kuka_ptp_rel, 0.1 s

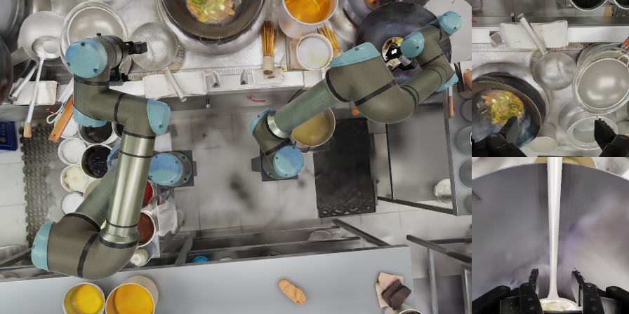R joints 27 -56 85 -110 -93 -17, 398 -744 210, -11 12 -99, 71 71 1, 41. L joints 72 -126 112 -104 -82 -14, 379 288 574, 47 1 -88, 1 100 1, 87. Camera -13 9 1470, 4 -4 -100, -6 -100 4

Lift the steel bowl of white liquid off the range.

R: PTP_REL {A1 0.32, A2 -3.56, A3 3.54, A4 -0.45, A5 2.28, A6 3.26}
R: GRIP(40.4)
